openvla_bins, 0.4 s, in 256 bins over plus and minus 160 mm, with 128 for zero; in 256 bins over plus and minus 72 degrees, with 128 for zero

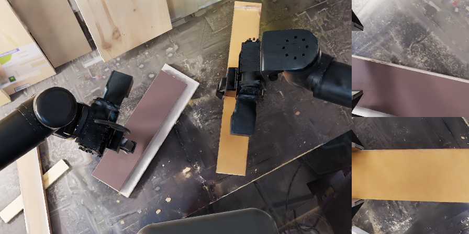R 151 -51 1078, 1 22 97, -99 -12 4, 68. L -152 59 1052, 0 21 98, 94 33 -7, 82. Camera 1093, 0 -22 -98

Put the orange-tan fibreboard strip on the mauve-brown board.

40 144 121 128 133 150 119 47 173 118 127 121 97 192
